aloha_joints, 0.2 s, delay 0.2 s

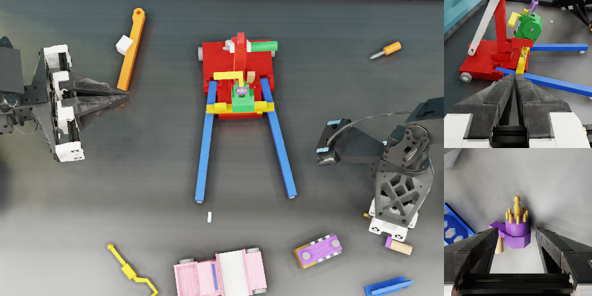R joints -8 -4 56 32 52 -15, -37 -246 22, -44 -4 -90, 84 -38 -40, 38. L joints 26 2 77 13 -70 -2, 106 146 129, 23 -96 -16, -97 -24 2, 0. Camera -149 -10 780, 27 2 -96, 3 -100 -1
[0.461, 0.043, 1.337, 0.235, -1.230, -0.039, 0.00, -0.135, -0.064, 0.980, 0.565, 0.902, -0.259, 0.67]

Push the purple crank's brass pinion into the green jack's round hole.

[0.461, 0.043, 1.337, 0.235, -1.230, -0.039, 0.00, -0.125, -0.069, 0.982, 0.558, 0.900, -0.248, 0.00]
